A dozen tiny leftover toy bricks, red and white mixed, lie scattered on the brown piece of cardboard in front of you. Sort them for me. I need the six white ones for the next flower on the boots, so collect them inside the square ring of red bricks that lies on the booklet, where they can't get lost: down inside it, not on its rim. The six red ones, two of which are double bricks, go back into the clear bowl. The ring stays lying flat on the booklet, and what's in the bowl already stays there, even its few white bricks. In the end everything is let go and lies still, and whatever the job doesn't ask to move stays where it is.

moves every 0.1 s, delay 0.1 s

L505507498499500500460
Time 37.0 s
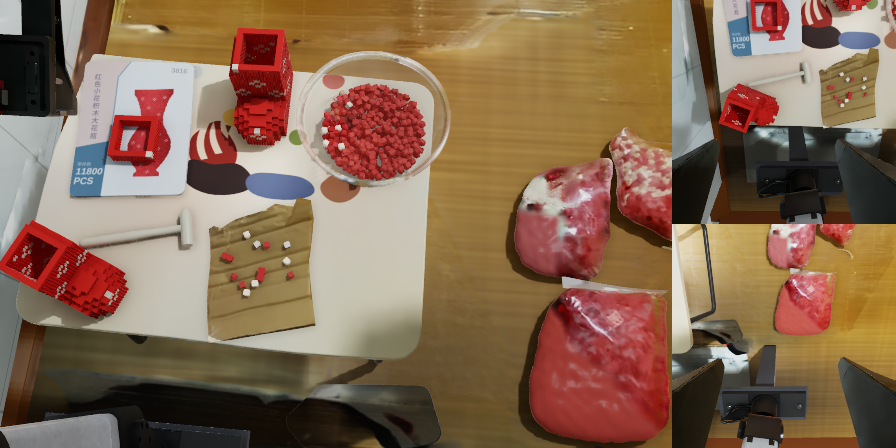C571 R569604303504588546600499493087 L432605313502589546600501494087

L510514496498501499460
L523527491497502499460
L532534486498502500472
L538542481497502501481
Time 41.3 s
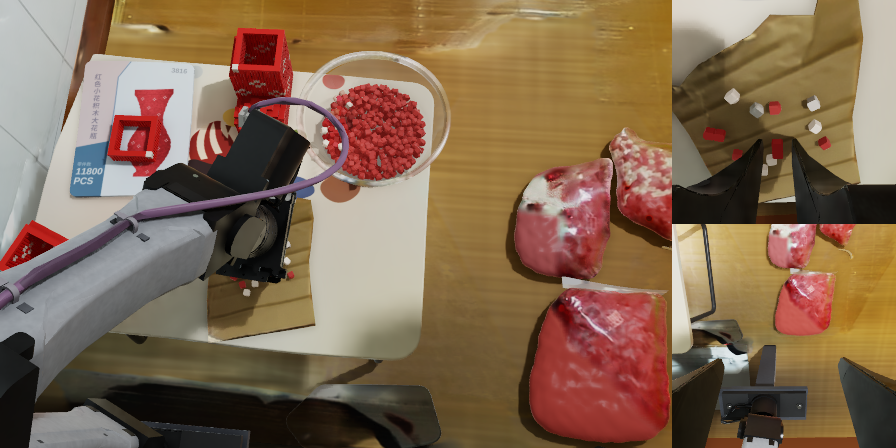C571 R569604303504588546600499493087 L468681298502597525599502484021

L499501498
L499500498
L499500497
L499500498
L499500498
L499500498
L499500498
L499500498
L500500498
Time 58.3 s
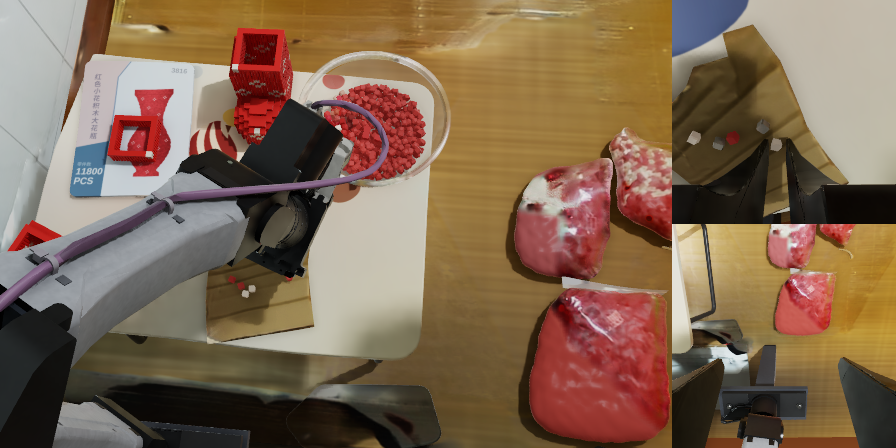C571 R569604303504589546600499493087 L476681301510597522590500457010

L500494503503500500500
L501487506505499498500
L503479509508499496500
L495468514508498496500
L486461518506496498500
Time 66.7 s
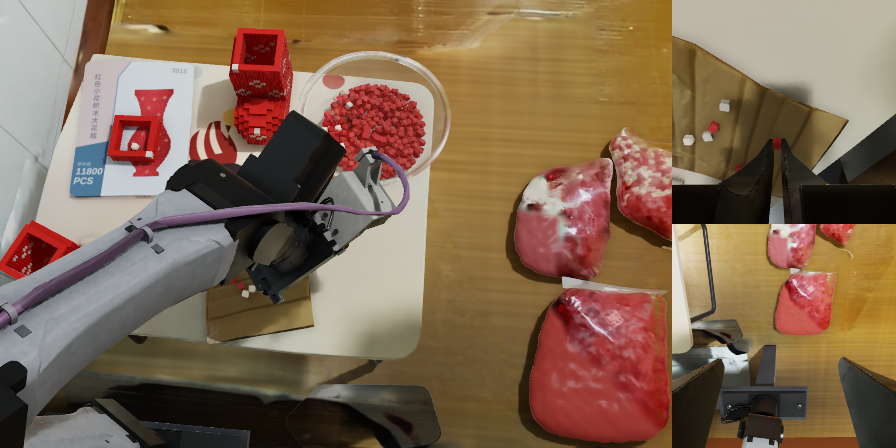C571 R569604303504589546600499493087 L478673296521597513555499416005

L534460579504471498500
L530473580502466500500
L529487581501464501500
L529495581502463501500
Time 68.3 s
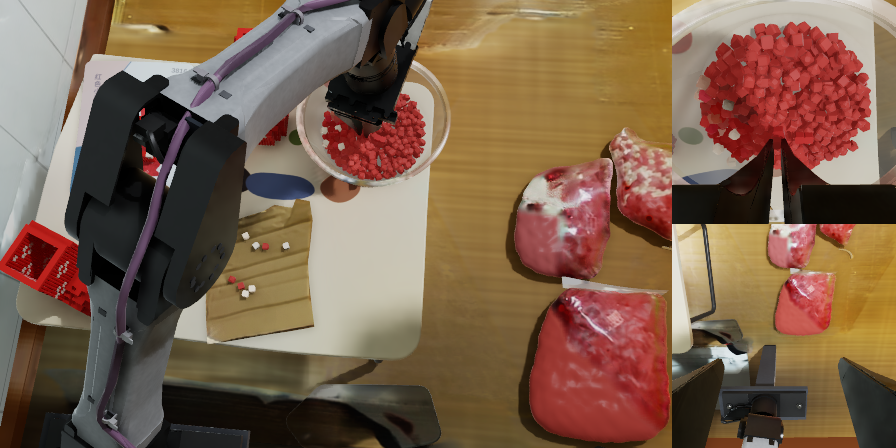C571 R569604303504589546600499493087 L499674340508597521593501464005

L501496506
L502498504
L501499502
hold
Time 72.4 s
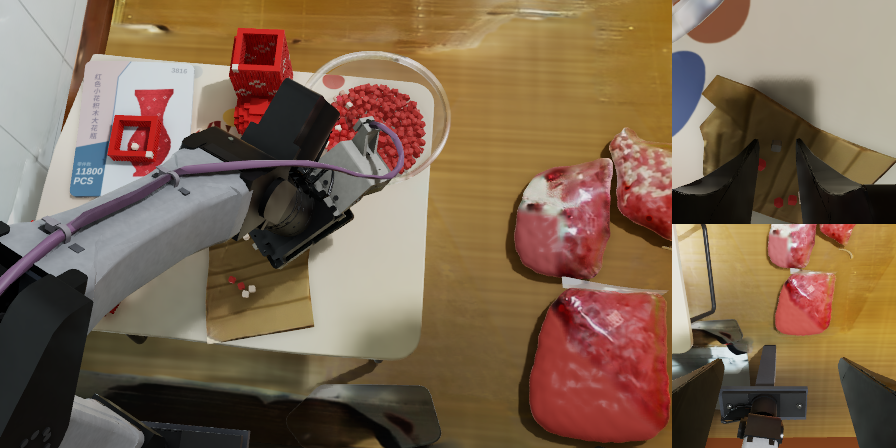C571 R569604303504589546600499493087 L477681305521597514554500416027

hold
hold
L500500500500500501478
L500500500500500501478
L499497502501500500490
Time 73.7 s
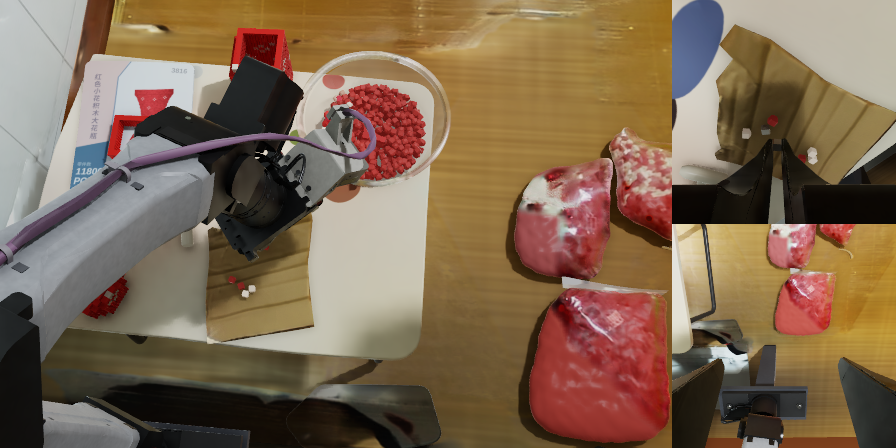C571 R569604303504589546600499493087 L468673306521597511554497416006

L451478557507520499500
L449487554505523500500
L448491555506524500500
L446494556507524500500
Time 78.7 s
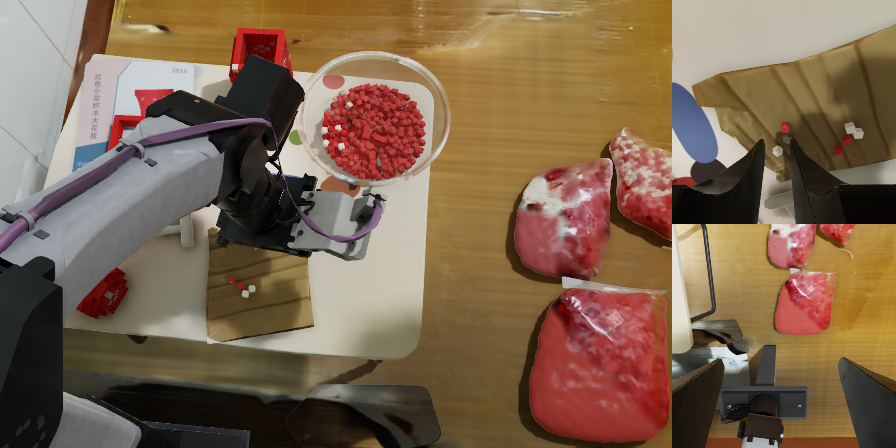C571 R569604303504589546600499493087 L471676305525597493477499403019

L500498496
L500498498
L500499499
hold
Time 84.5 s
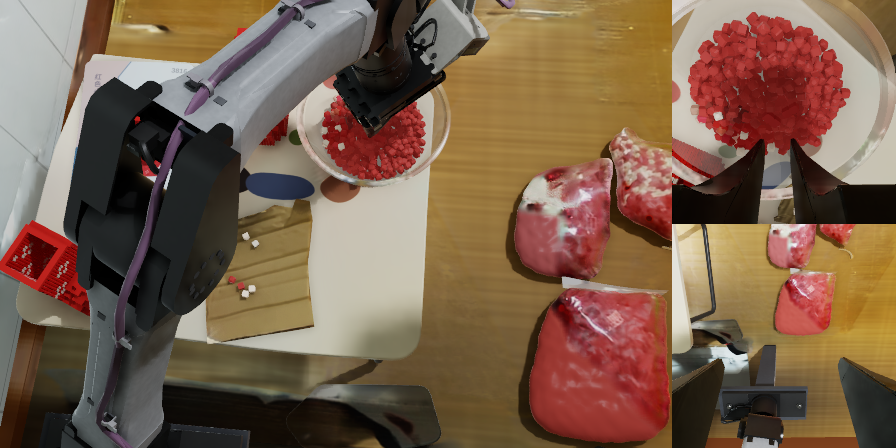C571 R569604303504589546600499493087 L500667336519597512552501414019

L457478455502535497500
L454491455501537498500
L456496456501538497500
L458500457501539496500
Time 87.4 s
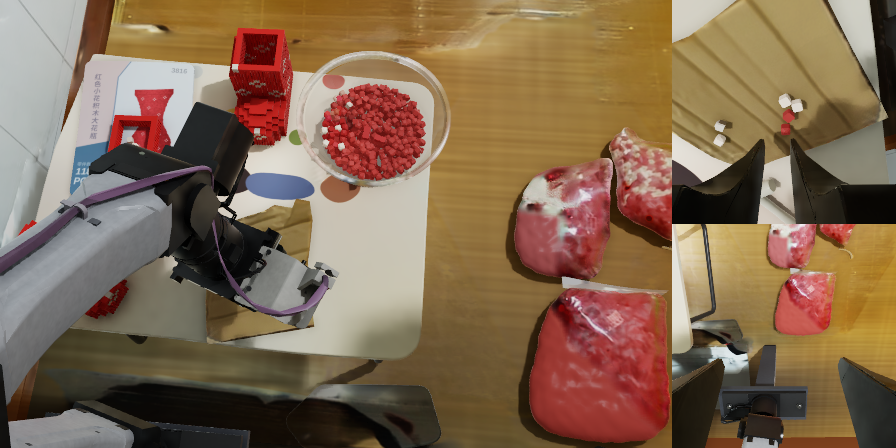C571 R569604303504589546600499493087 L461678295525596491457502410019

L498509495497499502500
L499506497498499502500
L499505497498499502500
L499504498
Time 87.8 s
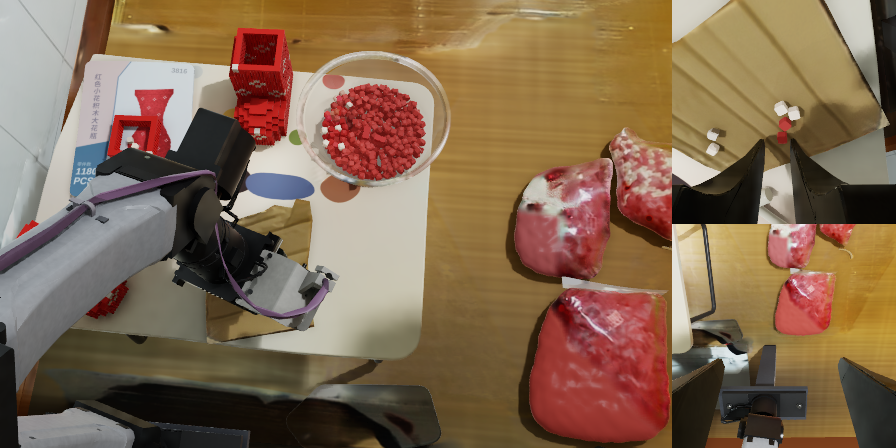C571 R569604303504589546600499493087 L461680295524596490457501410019

L499504498498499502500
L499504498
L499502499
hold
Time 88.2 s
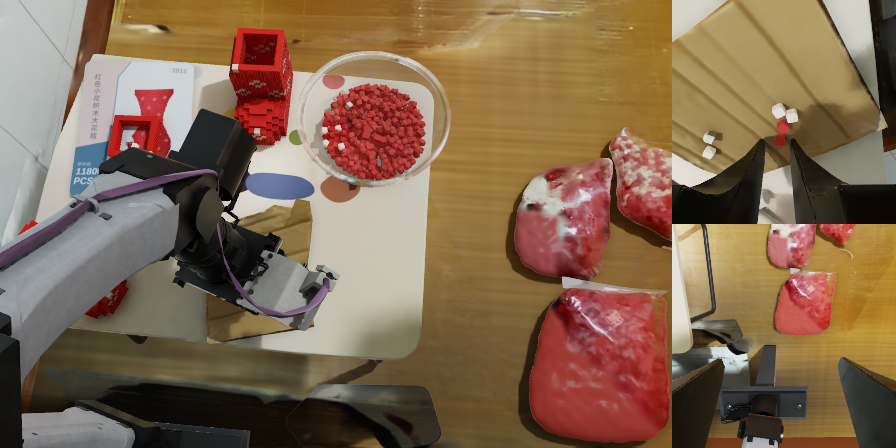C571 R569604303504589546600499493087 L461681294524596488458500409019

hold
hold
L499500500500501501487
L500500500500501500487
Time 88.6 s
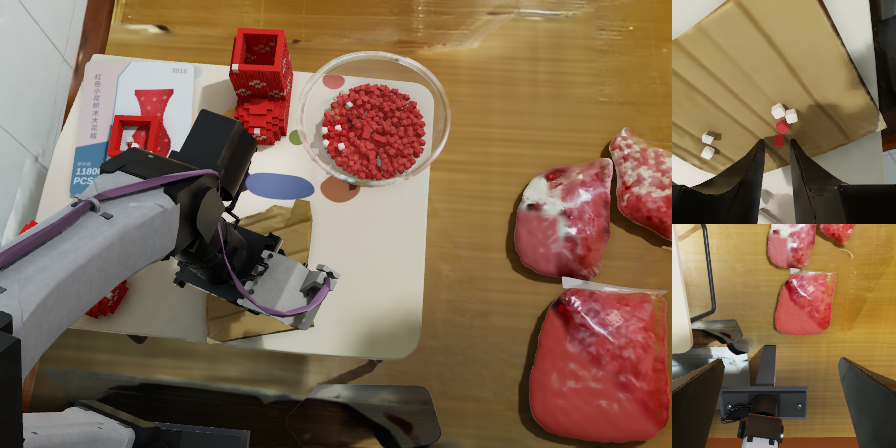C571 R569604303504589546600499493087 L461681294523597488458499409015

L500497502501501500494
L501495503502501499500
L503489507506501498500
L504483510509501496500
L510469515508499497506
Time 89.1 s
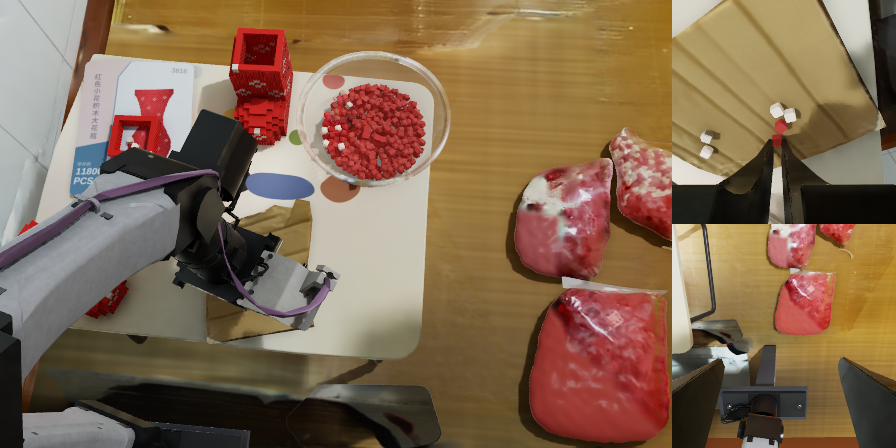C571 R569604303504589546600499493087 L461680294523597489458500409006

L516459519505497497500
L533454536504493497500
L546455549504489497500
L553465553500485498500
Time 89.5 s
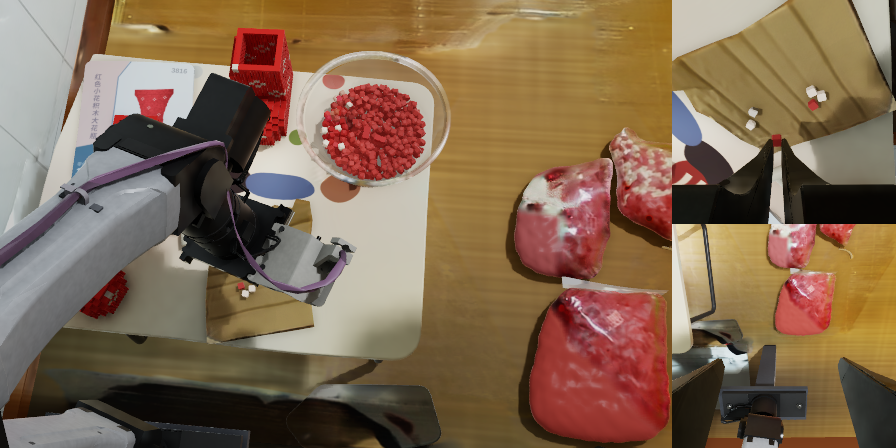C571 R569604303504589546600499493087 L467669302525597494460504409006

L554473551498482499500
L555480553498481499500
L556484553498480499500
L555493553498480500500
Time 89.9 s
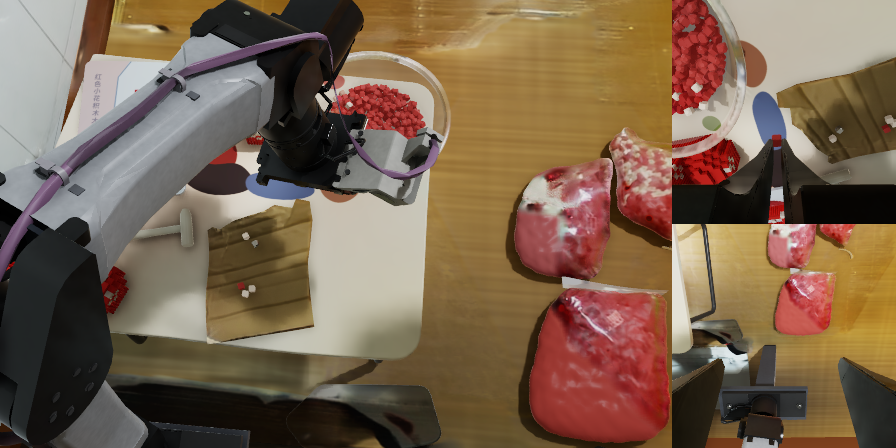C571 R569604303504589546600499493087 L486663320525597495473502404006

L555501553499480500500
L546515543499483500500
L536526534499485500500
L520524519499490500500
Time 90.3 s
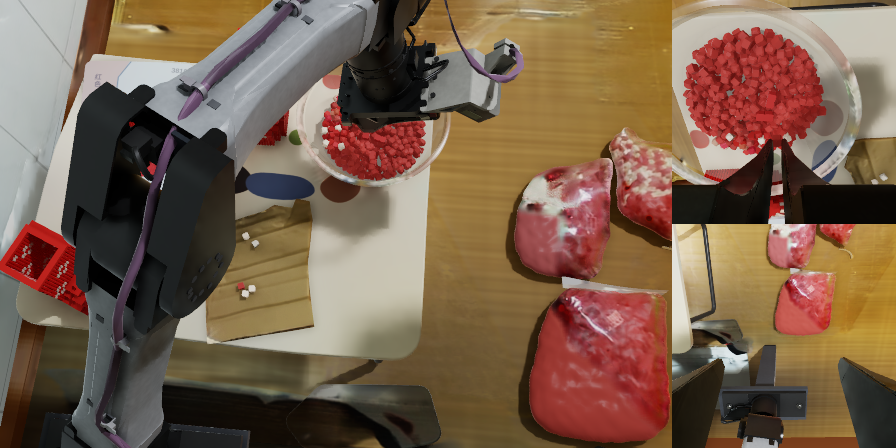C571 R569604303504589546600499493087 L503667336525597497490499401006

L509519511500494499500
L505505507502497498500
L503498504
hold
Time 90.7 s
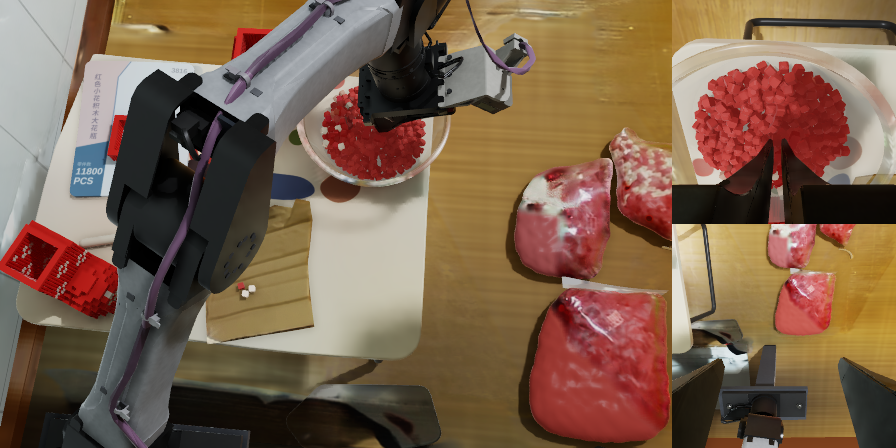C571 R569604303504589546600499493087 L506674339524597498496499400006

hold
hold
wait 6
L500499501500500500515
L500500501500500500515
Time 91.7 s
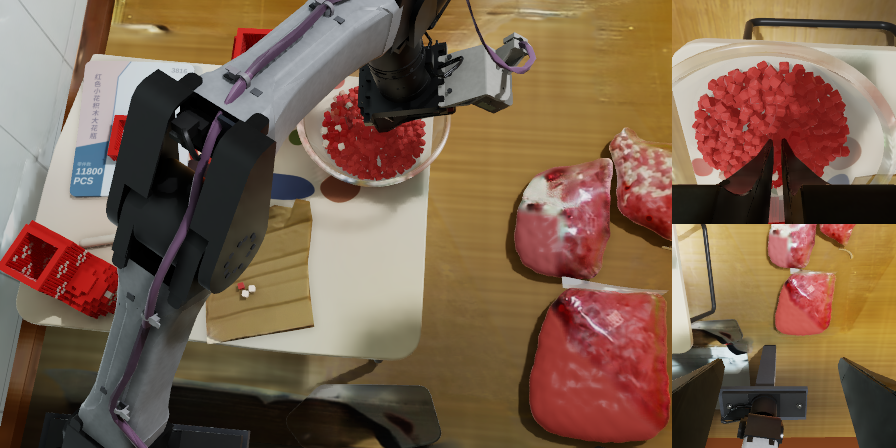C571 R569604303504589546600499493087 L506674339524597498497499400008

L502490503502500498510
L503480506505500497500
L501471504504497497500
L499461501504493497500
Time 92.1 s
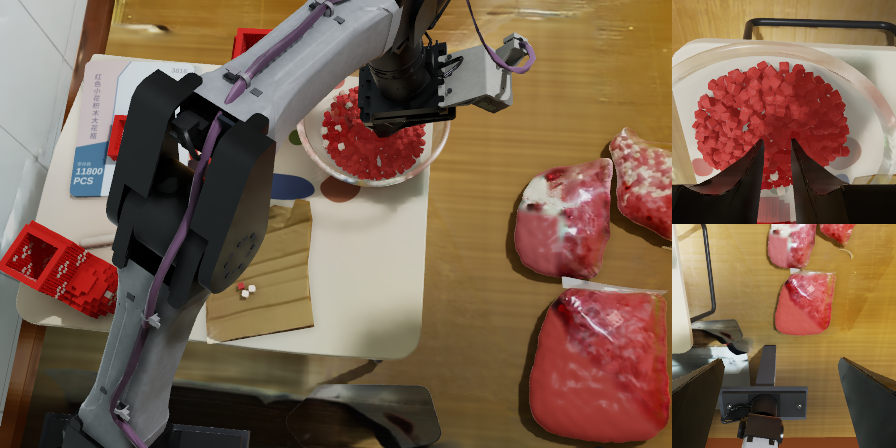C571 R569604303504589546600499493087 L506674339524597498497498400020

L494456497505485496500
L489454494506477496500
L481462487504470497500
L476474482501466499500
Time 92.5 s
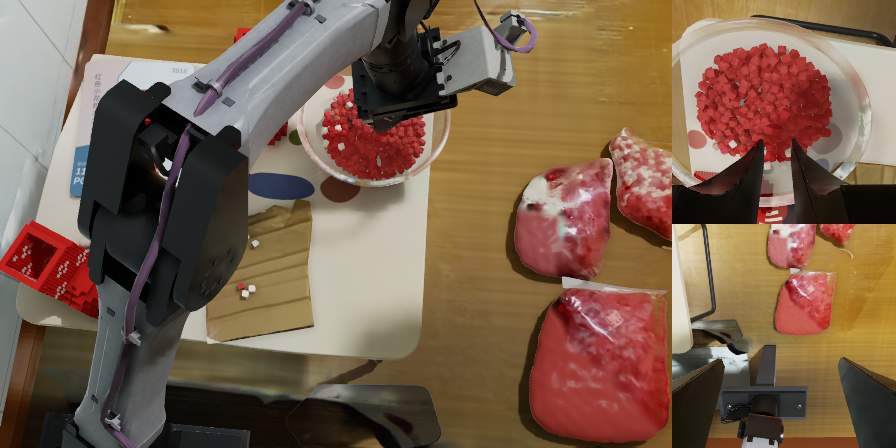C571 R569604303504589546600499493087 L505665337527596504511501401020

L474485480499464500500
L472489480499462500500
L470489481499461500500
L469488482500460500500
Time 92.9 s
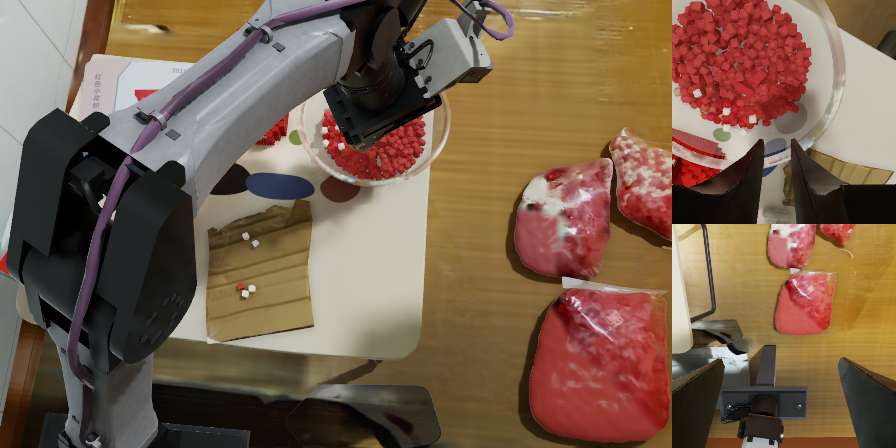C571 R569604303504589546600499493087 L498662329524596511543500410020

L469490483501460500500
L469492482501460500500
L469494481501460500500
L469495481501459501500
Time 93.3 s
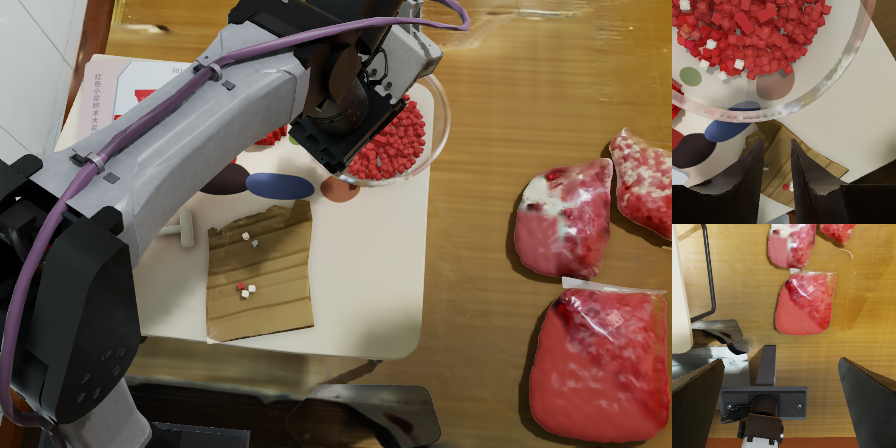C571 R569604303504589546600499493087 L490661322518597518573499432020

L469497482501459501500
L469498483502460501500
L469500483502460501500
L469500482502460501500
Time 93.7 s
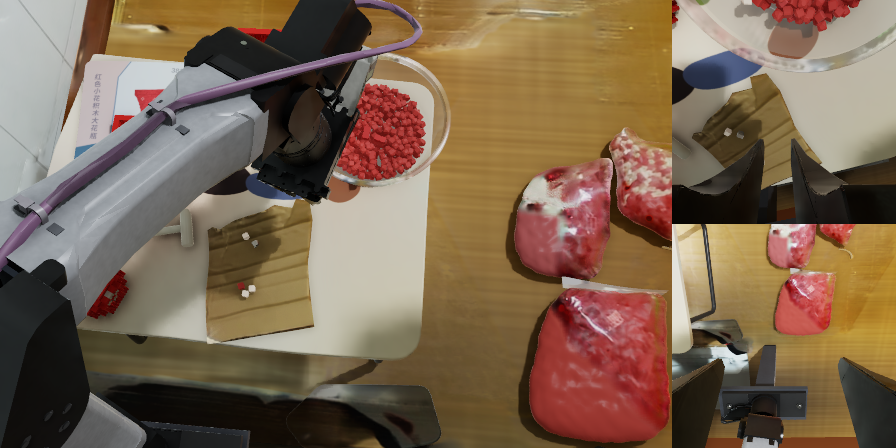C571 R569604303504589546600499493087 L482662314509597521593499464020

L470502482502461501500
L470503482503461501500
L470506482503462501500
L470507482503462502500
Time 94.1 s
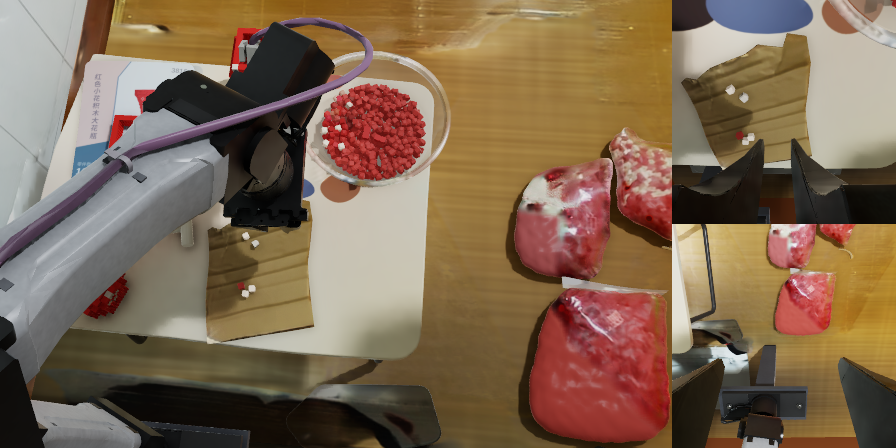C571 R569604303504589546600499493087 L473664305500598522600500500020

L471509483503463502500
L472511483503464502500
L474515485503467502500
L476518487503470502500
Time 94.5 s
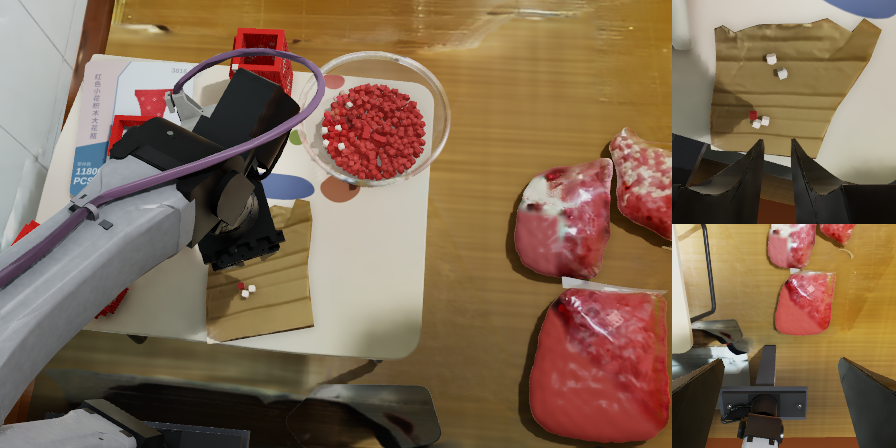C571 R569604303504589546600499493087 L466669298491598520594502534020

L481520492503478502500
L486519496503485503500
L490511500502491503500
L491505500501494503500
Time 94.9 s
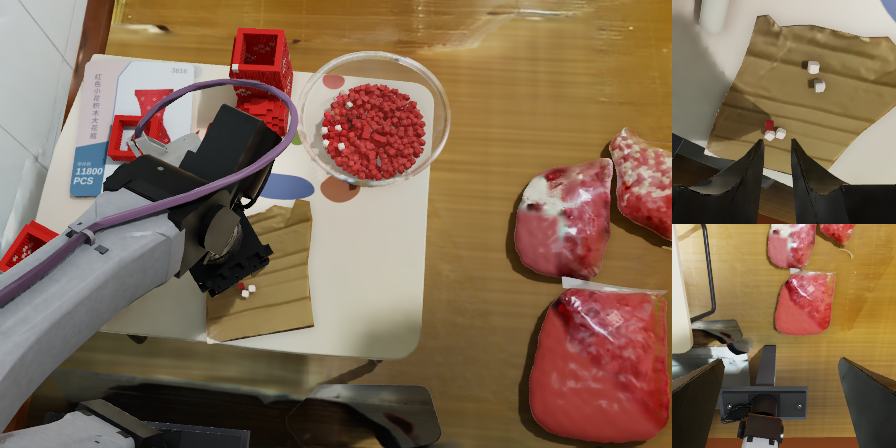C571 R569604303504589546600499493087 L462675295487597519585501552020

L492502501501497503500
L492502501501498503500
L491502501501498503500
L491502500501498503500
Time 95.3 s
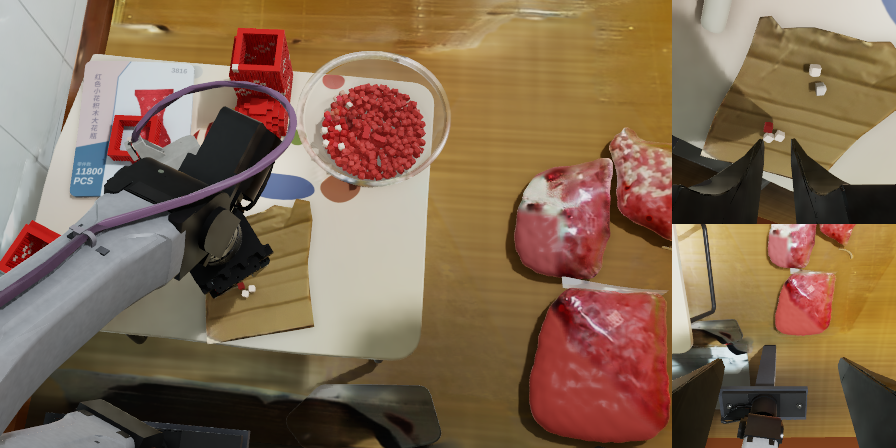C571 R569604303504589546600499493087 L462675295487597519584501554020

L493501500500498503500
L496500501
L498499501
hold
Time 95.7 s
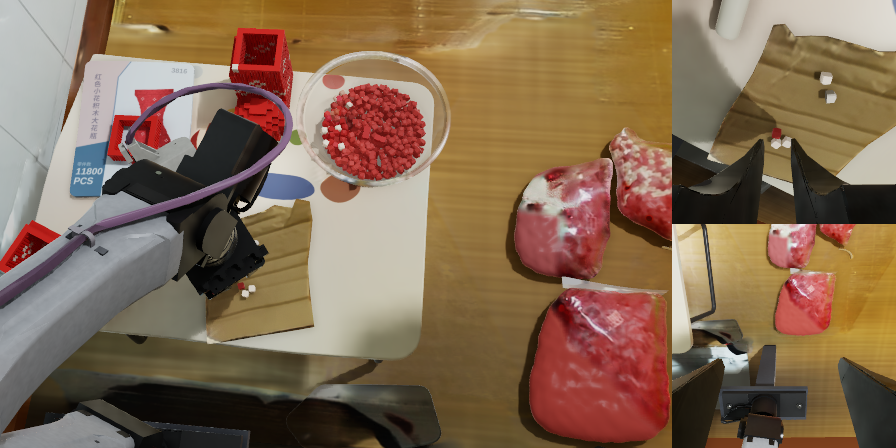C571 R569604303504589546600499493087 L461676295484597520583502556020

hold
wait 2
L501502498500495500500
L501504496501490500500
L501508496500491500500
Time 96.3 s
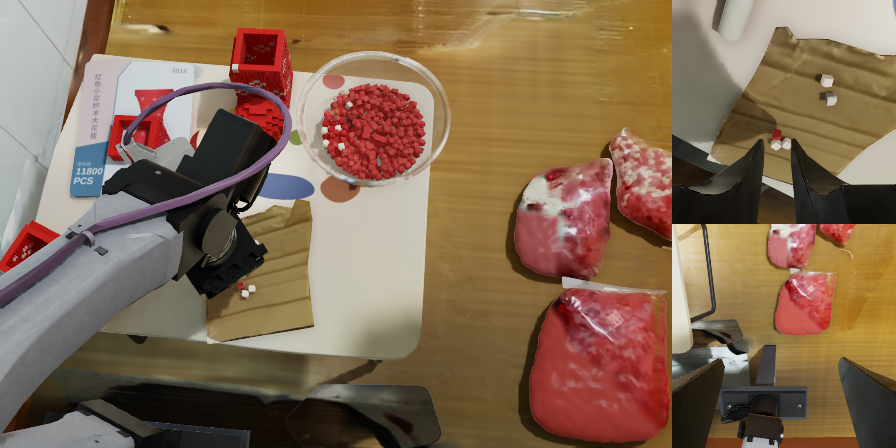C571 R569604303504589546600499493087 L460676295483597520581502558020

L500512495500493500500
L500512494499496500500
L500510495
L500510496
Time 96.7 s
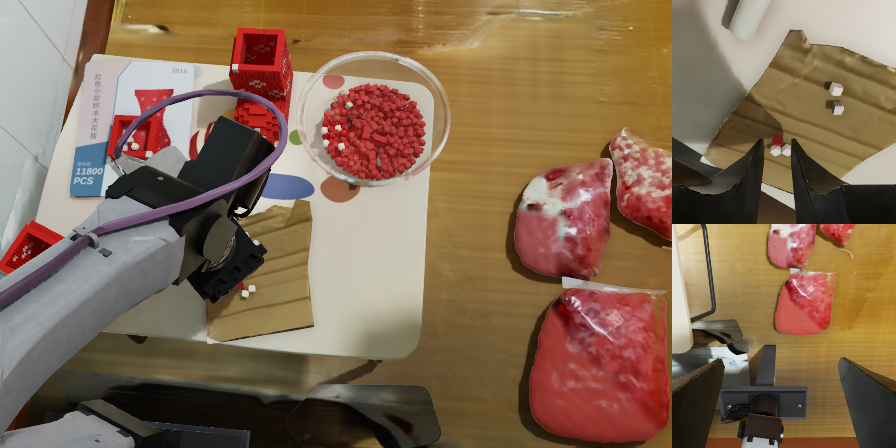C571 R569604303504589546600499493087 L460678294482597519576502565020

L500511497
L500510496
L500507495
L500505496
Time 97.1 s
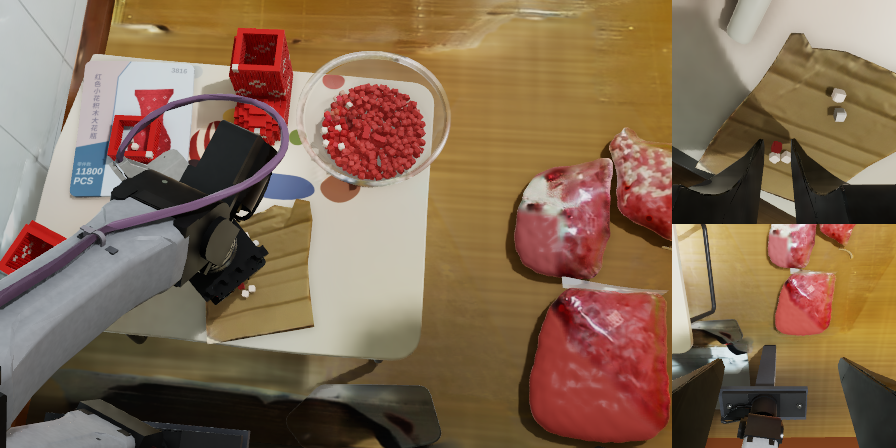C571 R569604303504589546600499493087 L460680294482597519576501565020

L500504497
L500504497
L500504496
L500503497
L500502498
hold
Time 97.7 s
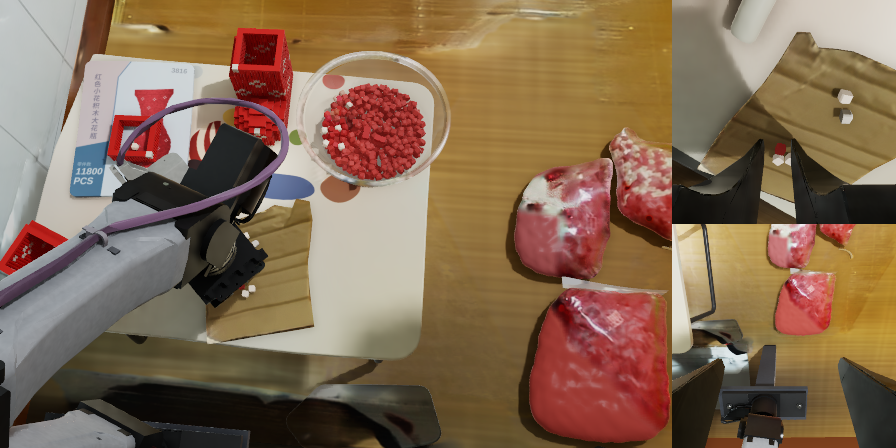C571 R569604303504589546600499493087 L460681294482597518576502565020

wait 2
L502497501501501500500
L503494502503501499500
L503496500501501499500
L502498497499500500500
L502500497
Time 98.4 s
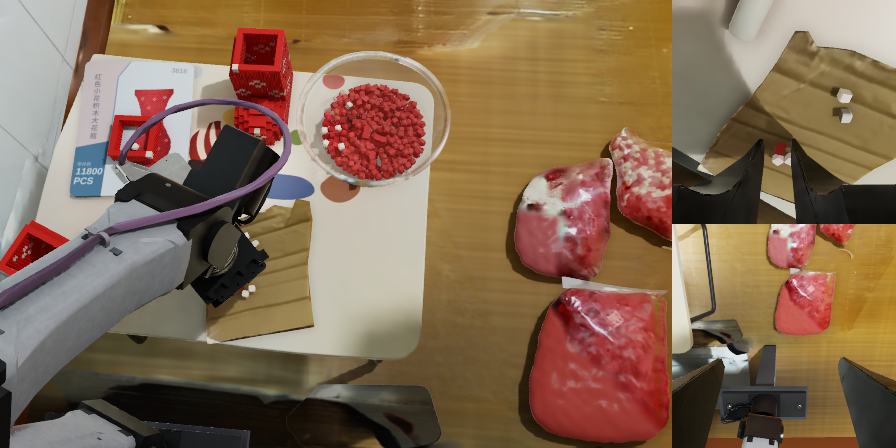C571 R569604303504589546600499493087 L460681294481596519576502565020

L502501498
L502501498
L501501498
L501501498
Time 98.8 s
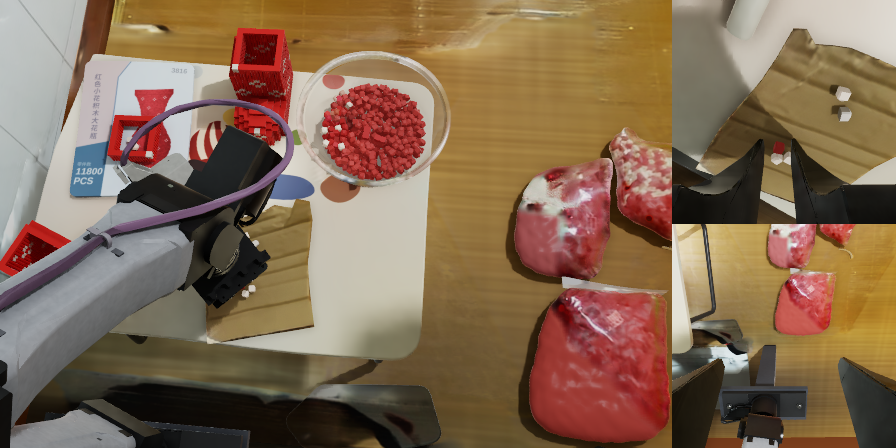C571 R569604303504589546600499493087 L460681294481596519576502564020

L501501498
L501501498
L501501498
L501501498
L501501498
L501501498
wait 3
L501500499499500499486
L501500499499501499486
L500498500501501499493
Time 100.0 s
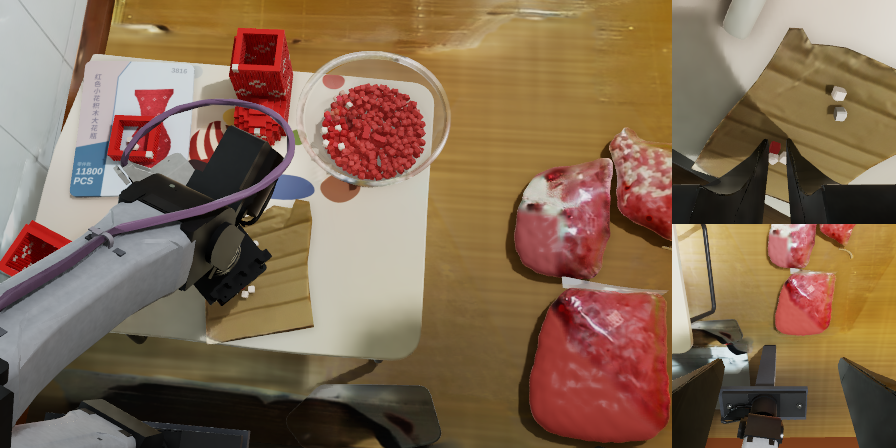C571 R569604303504589546600499493087 L461681294481596519576502565013

L500495501
L501490503504501498500
L503484507508501496500
L508470514507502497500
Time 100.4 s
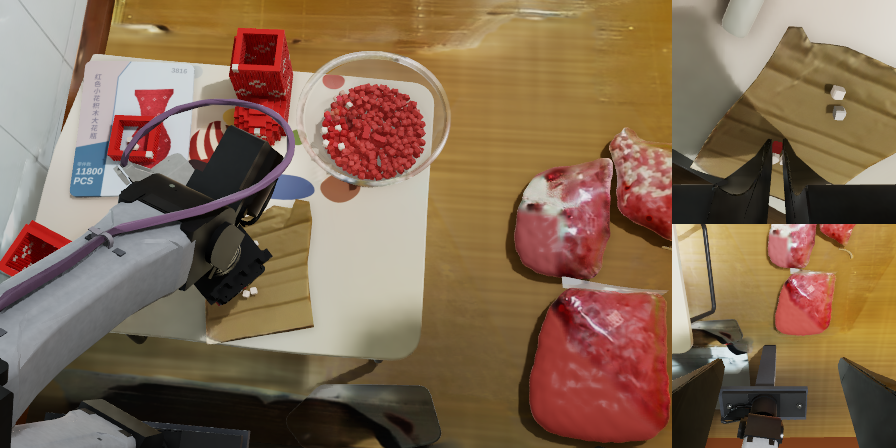C571 R569604303504589546600499493087 L461681294482596519576501565007

L513457522506503498500
L529451544506506498500
L542450563507508497500
L547461568505510498500
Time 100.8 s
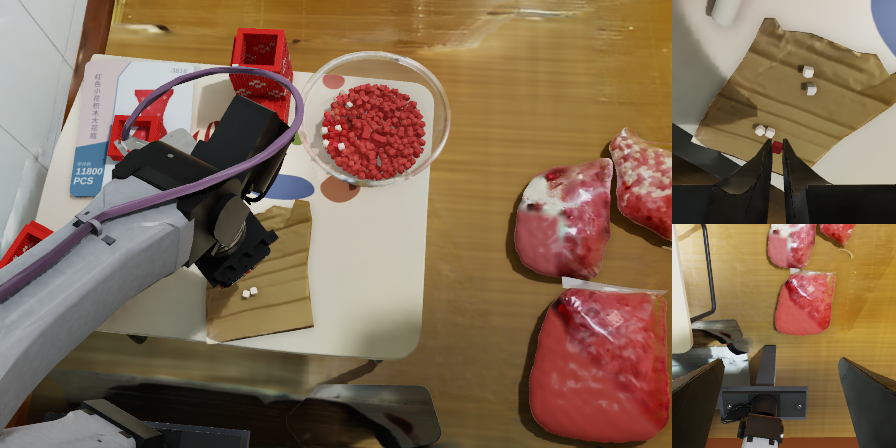C571 R569604303504589546600499493087 L466671299483597520578501563007

L547468568503511499500
L548475568503512499500
L549479569503513499500
L549487568502513499500
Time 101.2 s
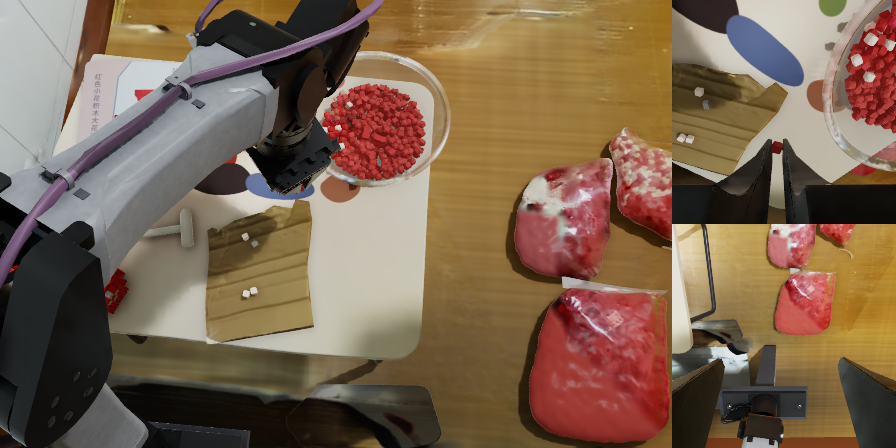C571 R569604303504589546600499493087 L481664320484597519583503555007

L549494569503513499500
L540509558503511499500
L532520547503510499500
L518519528502507499500
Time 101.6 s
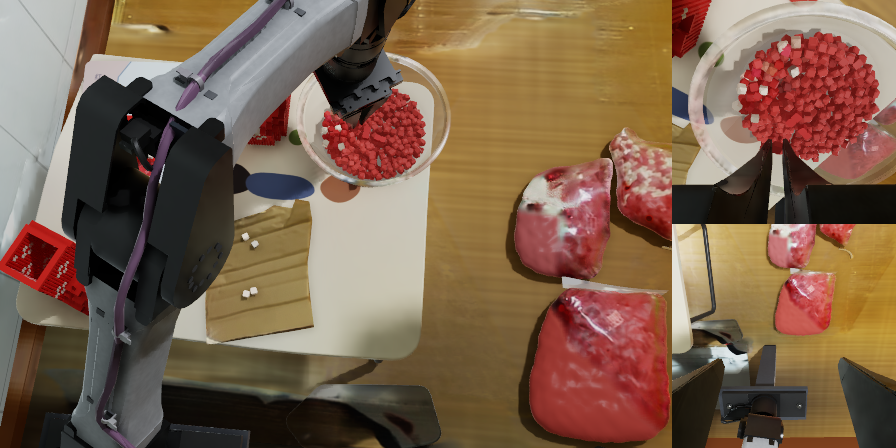C571 R569604303504589546600499493087 L496668340485597519589504546007

L509513517503505499500
L505499512504503498500
L504495511505502498500
L504495510504502498500
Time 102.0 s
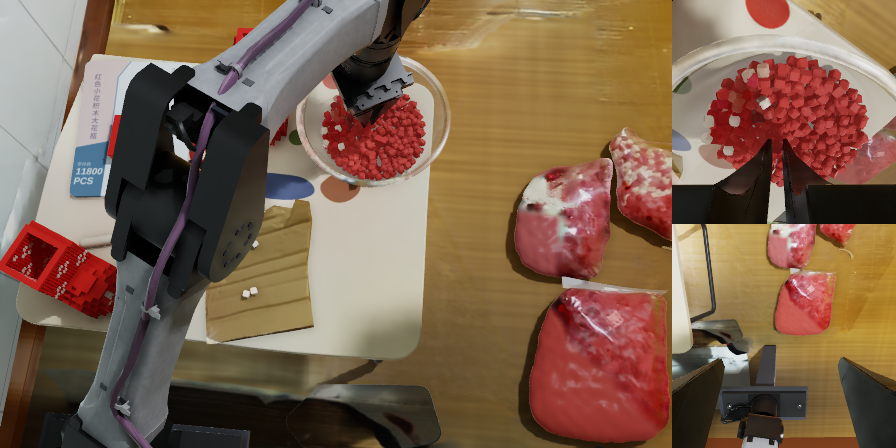C571 R569604303504589546600499493087 L498675343485597518590506543007

L503495509504502498500
L503495509503502499500
L501495507503502499500
L501495506
